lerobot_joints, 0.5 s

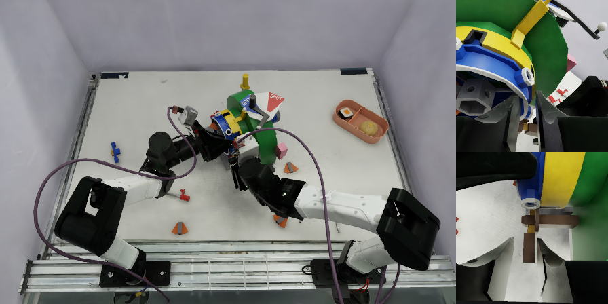R joints 58 82 47 6 28 16, 270 2 140, 80 40 -44, 44 -90 0, 28. L joints -24 89 36 59 39 -34, 325 32 206, 46 -88 8, -78 -36 51, 17. Camera -165 18 971, 51 2 -86, -1 -100 -2
{"right_j1.pos": 58.2, "right_j2.pos": 82.2, "right_j3.pos": 47.0, "right_j4.pos": 5.5, "right_j5.pos": 28.4, "right_j6.pos": 16.2, "right_grip.pos": 34, "left_j1.pos": -23.7, "left_j2.pos": 89.2, "left_j3.pos": 35.7, "left_j4.pos": 59.0, "left_j5.pos": 39.3, "left_j6.pos": -34.4, "left_grip.pos": 21}

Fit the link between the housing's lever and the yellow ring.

{"right_j1.pos": 61.5, "right_j2.pos": 75.6, "right_j3.pos": 45.5, "right_j4.pos": -5.2, "right_j5.pos": 31.8, "right_j6.pos": 19.0, "right_grip.pos": 35, "left_j1.pos": -17.9, "left_j2.pos": 82.8, "left_j3.pos": 28.8, "left_j4.pos": 57.2, "left_j5.pos": 45.8, "left_j6.pos": -33.4, "left_grip.pos": 21}
